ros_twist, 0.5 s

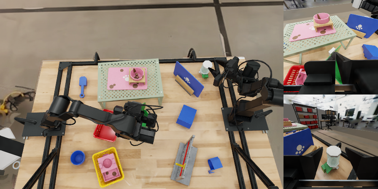R 278 -374 115, 69 69 -20, 71 -71 1, 60. L 26 29 154, 76 -20 -62, -26 -97 0, 0. Camera -308 7 1020, 43 0 -90, -2 -100 -2

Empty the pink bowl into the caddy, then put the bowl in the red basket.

right_twist: {linear: {x: 0.000, y: 0.000, z: 0.000}, angular: {x: 0.00, y: 0.00, z: 0.00}}
right_gripper: {position: 0.061}
left_twist: {linear: {x: -0.005, y: -0.004, z: 0.003}, angular: {x: 0.00, y: 0.00, z: 0.00}}
left_gripper: {position: 0.000}
